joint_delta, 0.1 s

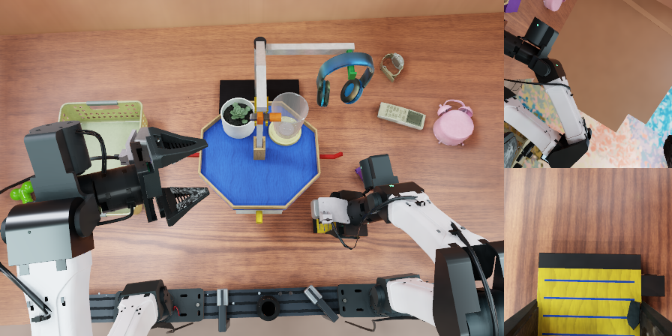R joints 7 83 30 -34 -30 -84, 186 -149 19, 0 49 -87, 100 1 0, 59. L joints 5 60 76 -68 72 -67, 199 110 391, 29 -93 -25, 49 -8 87, 93. Camera 33 31 895, 32 0 -95, -2 -100 -1

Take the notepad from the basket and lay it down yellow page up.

R503502495498499491459 L500500500500500500501
